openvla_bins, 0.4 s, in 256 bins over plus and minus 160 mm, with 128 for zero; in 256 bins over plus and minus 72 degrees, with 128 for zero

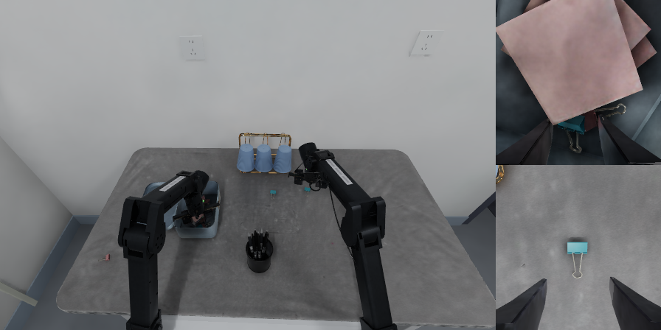R 249 78 1004, 12 38 92, 97 14 -18, 49. L -183 225 946, 2 73 68, 93 -25 25, 35. Camera 854, -2 -71 -71

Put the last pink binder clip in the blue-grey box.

128 128 128 128 128 128 128 128 127 126 128 128 128 92
